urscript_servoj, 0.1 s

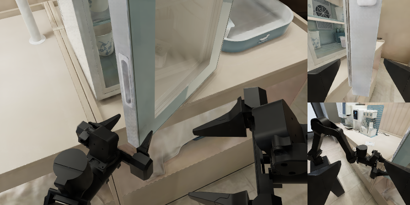R joints 57 45 48 -24 1 0, 164 -85 294, 52 78 -35, 83 -55 1, 86. L joints -42 128 57 70 15 0, 381 -67 93, 55 -84 -2, -84 -55 2, 86. Camera 41 38 615, 57 -27 -77, -42 -91 0
servoj([0.9936, 0.7854, 0.8454, -0.4211, 0.0131, -0.0049]) # right
rq_move(0) # right
servoj([-0.7333, 2.2311, 0.9889, 1.2201, 0.2615, -0.0077]) # left
rq_move(0) # left

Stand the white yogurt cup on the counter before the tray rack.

servoj([0.9983, 0.7816, 0.8425, -0.4193, 0.0102, -0.0049]) # right
servoj([-0.7378, 2.2439, 1.0056, 1.2151, 0.2565, -0.0036]) # left
